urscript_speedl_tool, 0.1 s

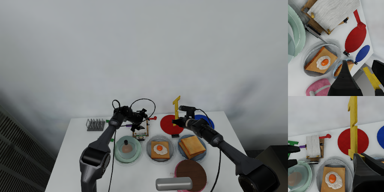R 190 734 520, -19 72 66, 97 23 3, 6. L -12 781 541, 51 82 26, 53 -54 66, 51. Camera 959, -2 71 70, 100 2 0

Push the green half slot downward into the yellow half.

speedl(in_tool([0.000, 0.000, 0.000, 0.00, 0.00, 0.00]), a=5) # right
rq_move(255) # right
speedl(in_tool([0.049, -0.048, -0.012, 0.10, 0.06, 0.26]), a=5) # left
rq_move(117) # left
